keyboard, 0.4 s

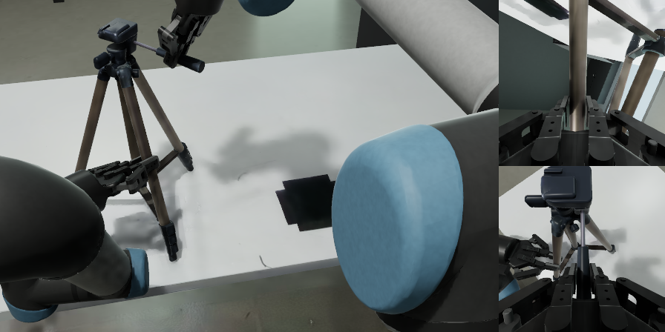R -116 426 787, -37 91 20, 48 0 88, 16. L -182 613 736, 66 11 74, -73 35 59, 19. Camera 804, 0 64 77, 100 0 0

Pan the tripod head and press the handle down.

R> a9 s21 e12 x16 L> x19
